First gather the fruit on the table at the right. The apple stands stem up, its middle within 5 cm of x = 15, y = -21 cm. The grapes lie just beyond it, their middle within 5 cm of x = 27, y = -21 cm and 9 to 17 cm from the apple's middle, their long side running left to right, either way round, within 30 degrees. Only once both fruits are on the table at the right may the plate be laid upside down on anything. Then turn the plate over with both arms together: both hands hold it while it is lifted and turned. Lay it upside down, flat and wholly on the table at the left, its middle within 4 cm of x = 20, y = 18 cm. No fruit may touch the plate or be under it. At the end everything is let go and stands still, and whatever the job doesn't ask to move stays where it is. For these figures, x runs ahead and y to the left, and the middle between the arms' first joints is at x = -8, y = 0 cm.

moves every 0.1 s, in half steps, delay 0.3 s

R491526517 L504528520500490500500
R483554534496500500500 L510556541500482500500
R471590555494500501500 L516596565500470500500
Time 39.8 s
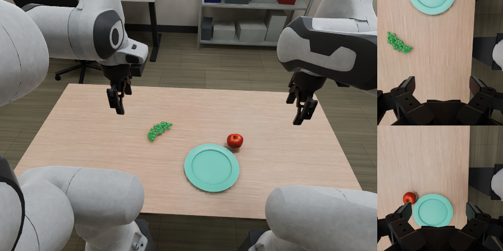C549 R580621371502600497492497400085e568536255 L452622380498600497493497400085e445536264

R460620570490500503500 L519626579498462500500
R453638578486502503500 L524646586496456498500
R451644583486504503500 L524652590494454499500
R451644587486504503500 L524650592494452497500
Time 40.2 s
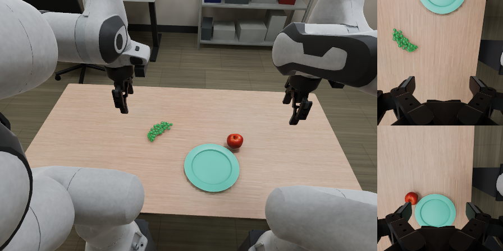C549 R579627375502600498493498400085e569534261 L453628386498600500501500400085e446534271

R452638591486504505500 L526646596496452496500
R452636594486504505500 L527642602496452496500
R452636596486504505500 L527642606496452496500
R450638599486504505500 L527644606496452498500
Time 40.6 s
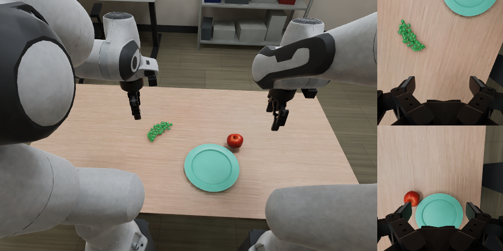C549 R573646385502600494493494400085e570529283 L456648398498600500523501403085e448529294

R450642599486504505500 L525646608498454498500
R450644599488504503500 L523648608498454500500
R450644599488504503500 L521650609498454500500
R454636592490504503500 L521640601498458500500
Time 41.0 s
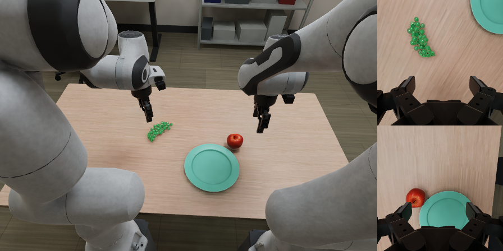C549 R567664396501599488494489401085e571530308 L460667411500600500545500411085e450531321

R459626588490502501500 L518632595498462502500
R470598571494502501500 L513604575498472502500
R477574558 L509578559500480504500
R488546541 L503548540500488504500
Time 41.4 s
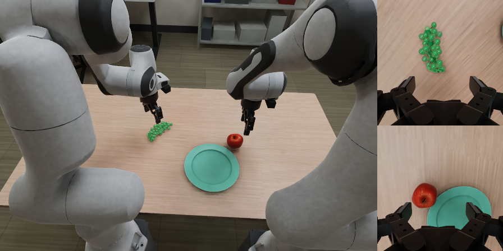C549 R561682407498599483493483402085e571539331 L463686425501600500564499423085e450541344

R492526529 L500526524500492504500
R496512518 L497512514
R497508514 L497506508
R497508510 L496506504
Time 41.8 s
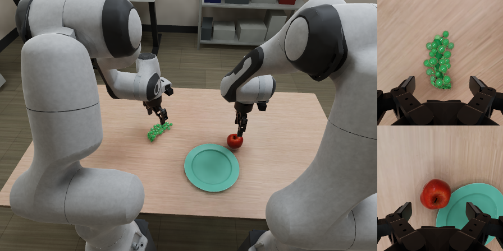C549 R558692413497598481493481402085e570547343 L465696432502600500571499429085e452549355

R499508508 L496508502
R499508508 L498508500
R499508506 L498508500
R498506504 L500506502
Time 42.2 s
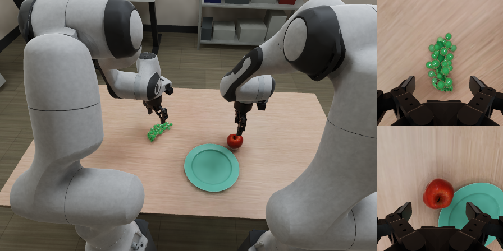C549 R558693414497598481493481402085e570548344 L465697433501600500572499431085e452550356

R500504502
hold
hold
hold
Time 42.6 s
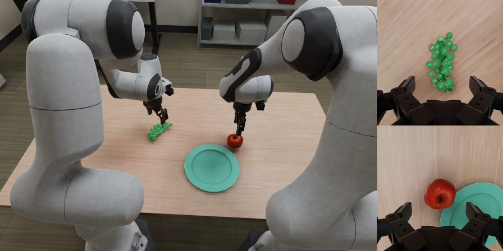C549 R557694415498598481492481402085e570548344 L465698433500600500572500431085e453551357

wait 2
R499526492 L500528500
R497552488 L500554502
R497562484 L500564502
R496570480 L501572506502502500500
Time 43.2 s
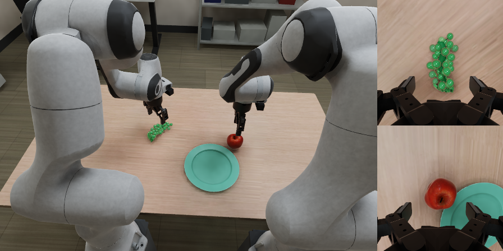C549 R557694415498598481492481402085e570549345 L465698434500600500572500431085e453551357

R496564480 L503566510
R496554482 L503558512
R499542486 L503546514
R501534490 L503538514
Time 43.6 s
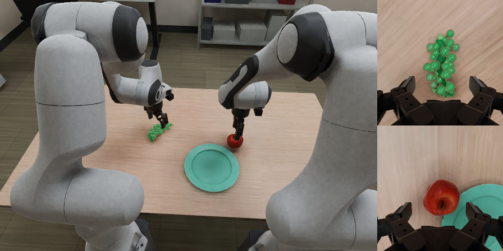C549 R557702414498598481492481402085e570552349 L464706433500600499572499431085e453556361

R501526492 L501530512
R503522494 L501524512
R503520494 L501522510
R503520494 L501522510
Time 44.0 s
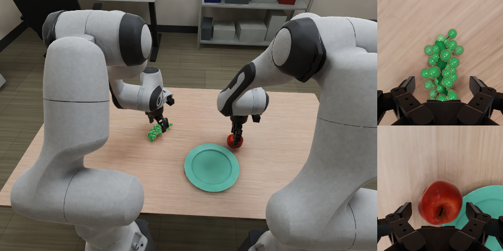C549 R556709412498598481492481402085e569556352 L465713433500600498572499430085e454561365

R503522494 L501522508
R504516496 L501518508
R504512496 L501512508
R504506498 L501506508
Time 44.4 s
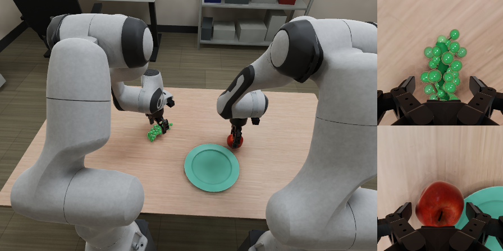C549 R556711412497598481492481402085e569558353 L464716434500600499572499430085e454563367

R504502500 L501502508
R506502499 L503500506
R506502499 L502502504
R506502499
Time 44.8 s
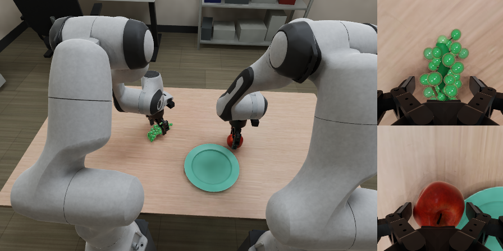C549 R555713411497598481492481402085e569559354 L464718434500600499572499430085e454564368

R504502500
hold
hold
hold
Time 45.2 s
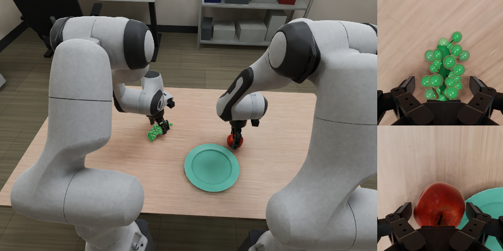C549 R556713411498598481492481402085e569559354 L465718435500600500572500430085e455565368

hold
R500498500498500500460 L500498500500502500460
R500498500498500500460 L500498500500502500460
R500498500498500500460 L500498500500502500460
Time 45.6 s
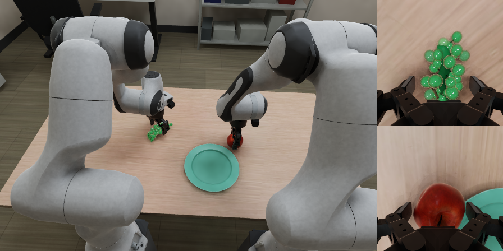C549 R556713411498598481492481402085e569559354 L465718435500600500572500430085e455565368

R500498500498500500460 L500498500500502500460
R500500498498500500460 L500498500500502500460
R500500498498500500460 L497502494498502500460
R500500498498500500460 L498502496498500500460
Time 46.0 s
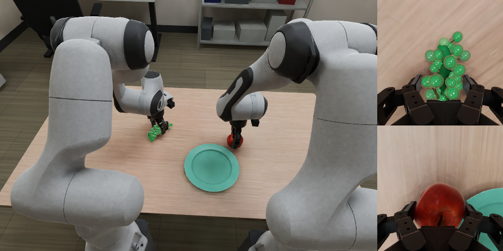C549 R556713411498598481492481402069e569559354 L465718435500600500572500430059e455565368

L498502496498500500460
R503468486 L498472496
R504438476 L498440496
R511416439 L497410494498512500490
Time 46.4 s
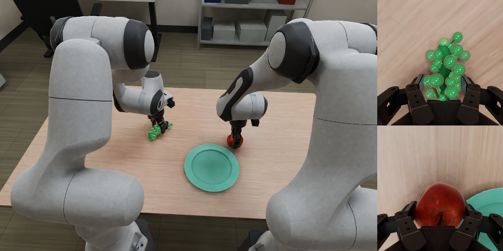C549 R556713411498598481492481402068e569558354 L465718435500600501571501430056e455564368

R518400402 L497386490498524500490
R524416361 L498400482498536498490
R528440333 L498426474498544498490
R529462323 L497454468496548498490
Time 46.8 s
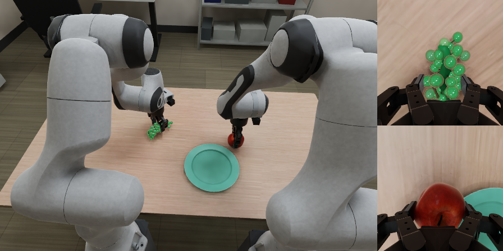C549 R557709409499598480492480402068e569555351 L465714436499600501569501428056e454562366

R526476319504500504490 L497472468496550498490
R527482323506500503490 L497480470496550498490
R525482327506500503490 L500478474498550498490
R526488337506498505490 L500476478498550498490
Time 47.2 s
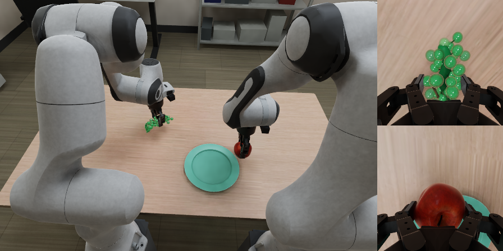C549 R560703392500598478492478403068e570545341 L465705437499600501554502416056e453556362

R525496347506498505490 L500472480498550498490
R522516378508498503490 L498472480498546498490
R518536404508500503490 L498472480498544498490
R514544433506500503490 L498474480498532498490
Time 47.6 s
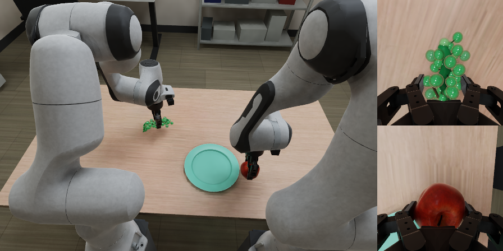C549 R564704365500597478492478403068e571540333 L465705434499600500528501404056e450555361

R514552453 L498474482498524500490
R511546469 L499476484498514500490
R510538477 L499476484498508500490
R509524485 L499476486
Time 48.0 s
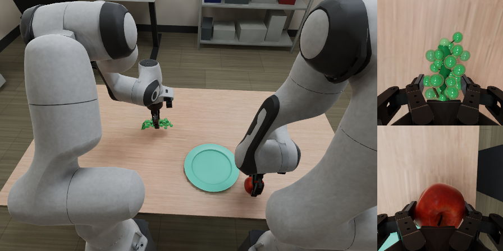C549 R566708351499598480491480402068e571540334 L465704433500600500507500400056e448555361

R507514493 L497476486
R506506499 L497476486
R506502501 L497478488
R506502501 L497484490
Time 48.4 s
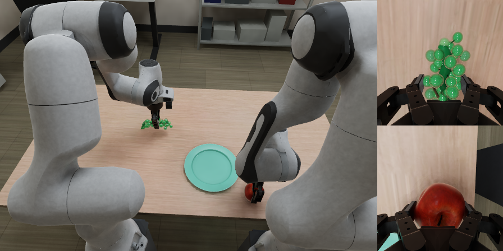C549 R566713347498598479491479403068e572545340 L465704433500600500503500400056e447554360

R506502501 L499492494
R506502499
R506502495 L502504500
R503502494 L502506502
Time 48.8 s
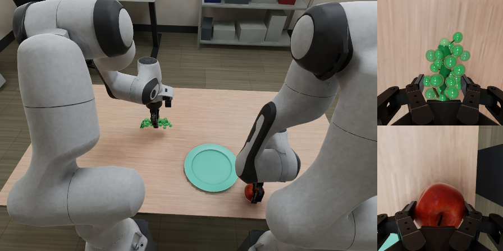C549 R566713348498598480491480402068e572545341 L464701432500600500502500400056e447552359

R503502494 L500506504
R503502494 L500504504
R501502494 L500504504
R501502494 L500504504
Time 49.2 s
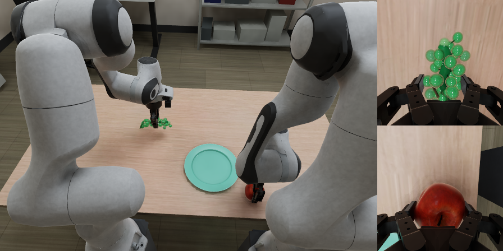C549 R567713348498598481493481402068e572546341 L464700431500600499502500400056e446552358

R501502494 L500504504
R501502494 L500504504
R499502494 L500504504
R499502494498500498517 L500504504
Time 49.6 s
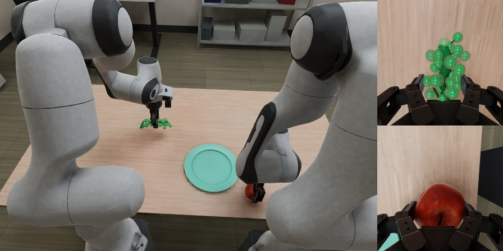C549 R567713348498598481492481402068e572546341 L464700431500600499502499400056e446552358

R499502494498500498517 L500504504
R500472500498500500517 L500504504
R499440510500498500511 L500504504
R500396526 L501504506
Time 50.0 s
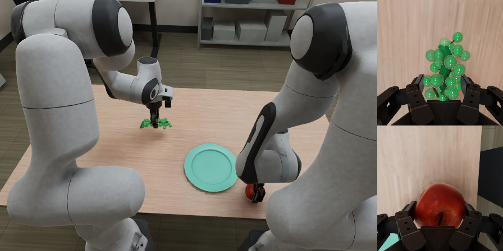C549 R567713348498598481492481402071e572545341 L464701431500600499502499400056e446552358

R499356536 L501502506
R498362572512496499500 L500502504
R498382598520494498500
R498424621526492496500
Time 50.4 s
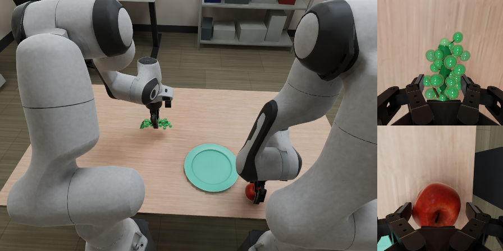C549 R567709348498598478492478403085e572542336 L464701431500600499502499400056e446552358

R493460631526490498500
R490500637524488498500
R488526642522490498500
R491570605516494497500
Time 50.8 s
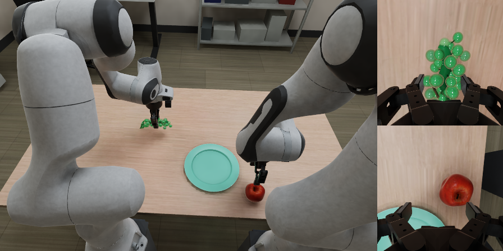C549 R566695362498599488495488401085e571534320 L464701431500600499502499400056e446552359

R490602571508498497500
R490614541
R490612527
R490592527
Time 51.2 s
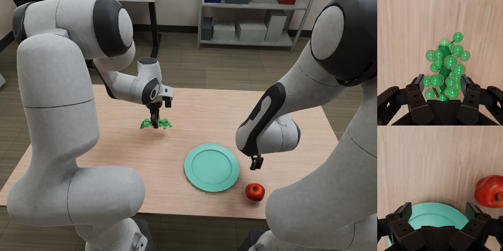C549 R566699378499600499501499400085e572538329 L464701431500600499502499400055e446552359

R490572529
R489546533
R487526533
R487506533506502501500
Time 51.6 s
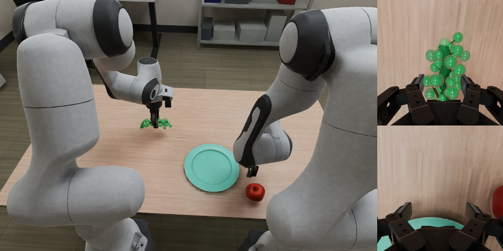C549 R566714378500600498501498400085e570549345 L464701432500600500502500400055e446552359

R487494531506502501500
R486490529
R486488529
R486488529
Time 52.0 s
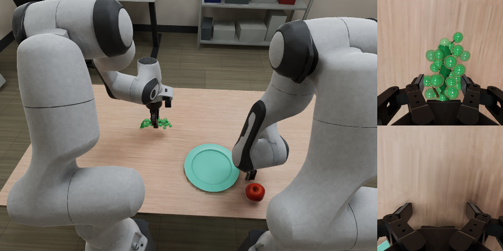C549 R566721379500600497501497400085e568556352 L464701432500600500502500400055e446552359

R486488529
R488490525
R490490521
R491490517
R495492510
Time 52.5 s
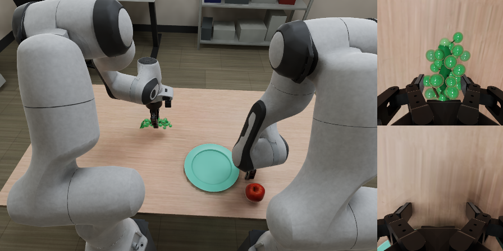C549 R566721380500600498501498400085e568556352 L464701432500600500502500400055e446552359

R496494500
R498496496
R499496494
R499496494
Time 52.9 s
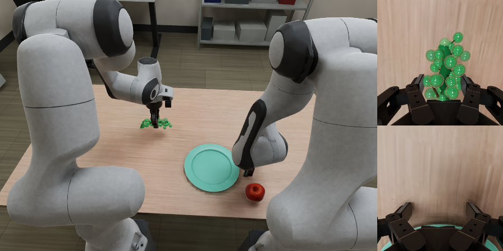C549 R565721383500600500501500400085e568556352 L464701432500600500502500400055e447552359

R501496494
R501496494
R501496494
R501496494
R502496496
R500496498
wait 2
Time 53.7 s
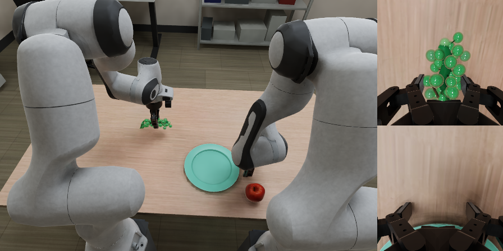C549 R565721383500600500501500400085e568556352 L464701431500600500502500400055e447552359

hold
hold
hold
R488500499
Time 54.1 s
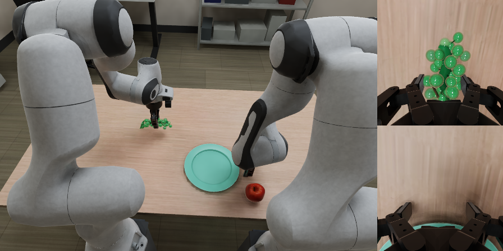C549 R565720382500600500501500400085e568556352 L464701431500600500502500400055e447552359

R476500500
R464500499
R456500500
R446500501
R438502501
R434502504
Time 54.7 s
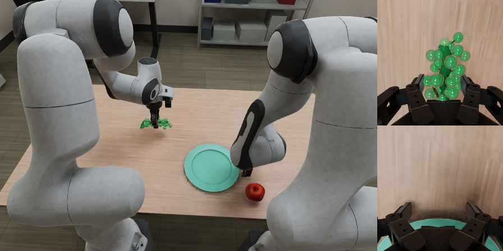C549 R563720382500600500501500400085e567556352 L464701431500600500502500400055e447552359

R430502504
R430502508
R431504510
R431504510
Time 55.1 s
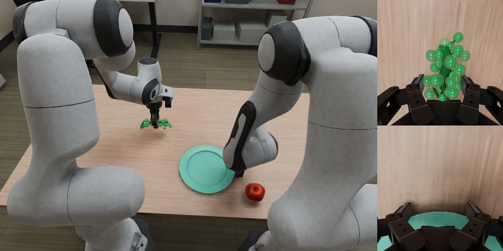C549 R553720381500600500502500400085e561555351 L464701431500600500502500400055e447552359

R431504510
R431506510
R431506510
R429506510
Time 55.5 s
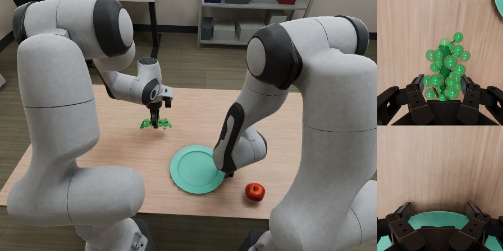C549 R543719381500600500502500400085e555555349 L464701431500600500502500400055e447552359

R429508510
R437508510
R443510511
R463498511
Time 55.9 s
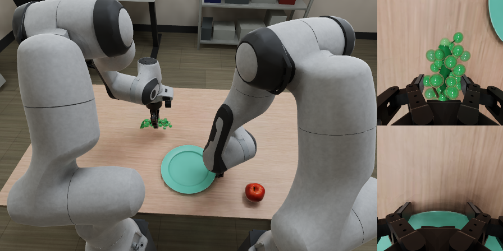C549 R533719381500600500502500400085e549555347 L464701431500600500502500400055e447552359

R477488510
R497456510
R511426509
R515424507
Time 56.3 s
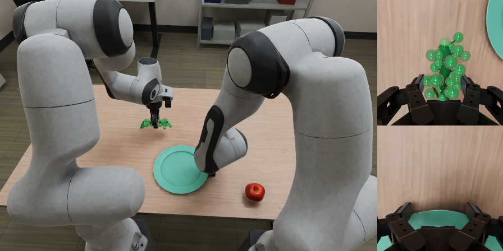C549 R526718381500600500502500400085e545555345 L464701431500600500502500400055e447552359

R518430502
R516454499
R512476495
R508492495
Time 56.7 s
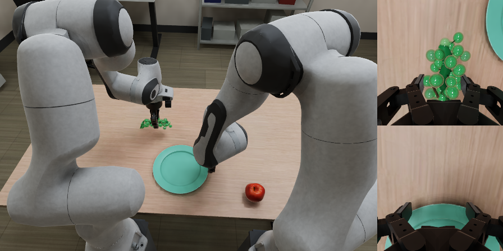C549 R526711382500600500502500400085e547550340 L464701431500600500502500400055e447552359

R506502495
R504504500
R504504502
R502502502
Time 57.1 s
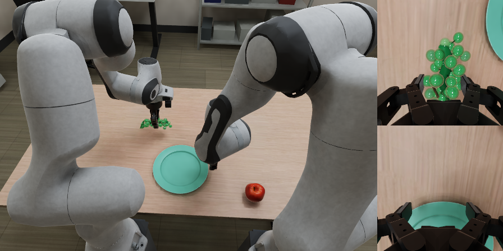C549 R527706382501600500501500400085e550546336 L464701431500600500502500400055e447552359

hold
hold
hold
hold
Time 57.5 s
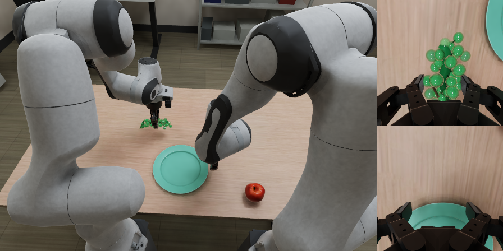C549 R528706382500600500500500400085e550546336 L464701431500600500502500400055e447552359

R534496497500494500500 L531500485
R568488492500490500500 L562500471
R611478488500484500500 L602502451
R639466486502480500500 L627502439
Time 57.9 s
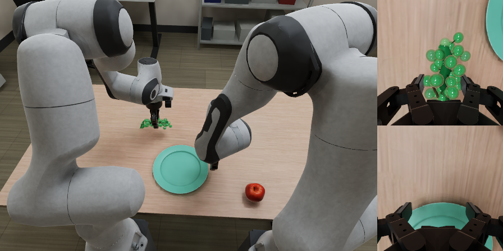C549 R528706382500600500501500400085e550546336 L464701431500600500502500400055e447552359

R651458485504478502500 L639502432
R653454481504476502500 L638502430
R649452479506474501500 L633502432
R647452479506474499500 L629502435
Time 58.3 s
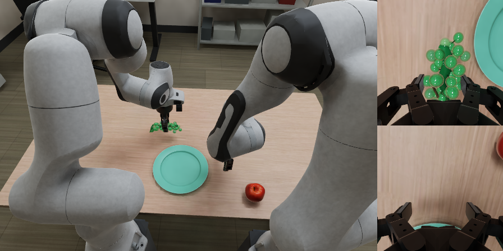C549 R543705381500600498508498400085e559543336 L479702425500600499503499400055e453552357

R645454479504474500500 L627502437
R645454479504474500500 L625502437
R645456477502474500500 L627504439
R647456477502474498500 L627506441
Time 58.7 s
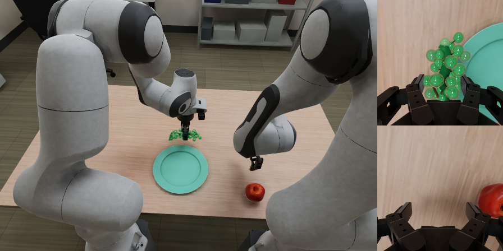C549 R567700378500600498519499402085e572539331 L502703414500600499502499400055e464551355

R647458477502474498500 L630506445
R645458477500474498500 L632508448
R643460478500474500500 L634512452
R643460484500476500500 L636518452
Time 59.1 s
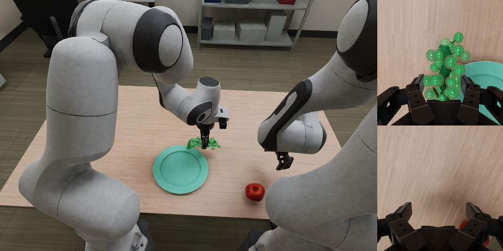C549 R591694376499600500531500405085e582535323 L522702402501600499502499400055e474551351

R634462490500478500500 L638524452
R624466495500480500500 L640528452
R594474498498484500500 L635536454
R568482500498488500500 L629544459
